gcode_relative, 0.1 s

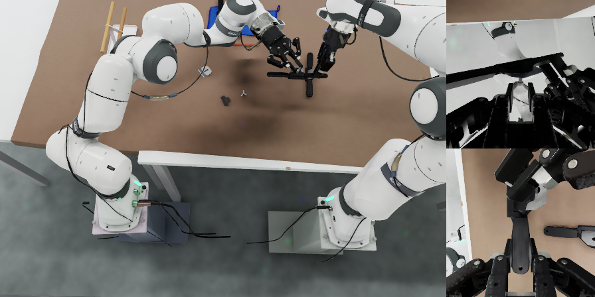R 395 -266 157, -40 20 -89, 91 -5 -42, 24. L 401 -189 174, -79 -61 -8, 58 -78 22, 23. Camera -299 25 1114, 37 2 -93, 7 -100 1

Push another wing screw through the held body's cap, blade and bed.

T1 G91 G1 X0.0 Y0.0 Z0.0 A0.0 B0.0 C0.0 S0.0
T2 G91 G1 X-0.2 Y0.0 Z-1.3 A0.0 B0.0 C0.0 S0.0
